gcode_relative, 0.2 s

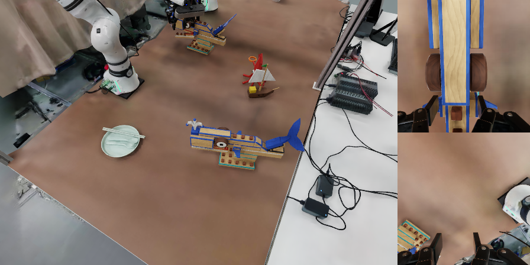R 283 -349 356, -30 11 -95, -61 -79 10, 48. L 161 12 168, 0 0 -100, 1 100 0, 59. Camera 838 -1160 901, -28 50 -82, 88 48 -1

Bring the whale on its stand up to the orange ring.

T1 G91 G1 X0.0 Y0.0 Z0.0 A0.0 B0.0 C0.0 S48.0
T2 G91 G1 X0.0 Y0.0 Z0.0 A0.0 B0.0 C0.0 S59.1
